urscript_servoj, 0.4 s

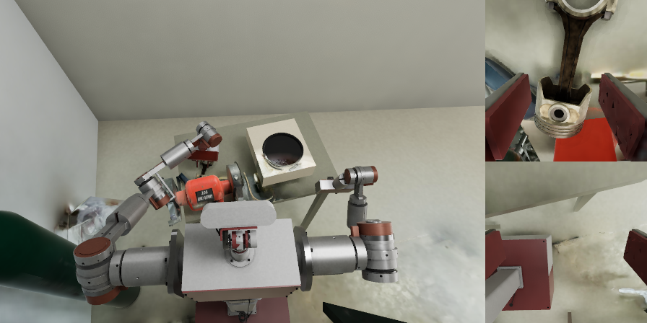R joints 113 -68 -82 -115 24 125 4, 380 -438 125, 24 0 -97, -3 -100 0, 84. L joints -140 -99 150 -56 -36 100 -49, 581 167 103, -4 13 -99, -6 -99 -13, 48. Camera -171 0 1359, 52 -3 -86, -6 -100 0
servoj([1.9709, -1.1921, -1.4259, -2.0000, 0.4226, 2.1822, 0.0641]) # right
rq_move(0) # right
servoj([-2.4490, -1.7195, 2.6141, -0.9855, -0.6213, 1.7384, -0.8599]) # left
rq_move(110) # left

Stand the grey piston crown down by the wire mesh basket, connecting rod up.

servoj([-2.4328, -1.7292, 2.5712, -0.9979, -0.5747, 1.7669, -0.8419]) # left
rq_move(108) # left
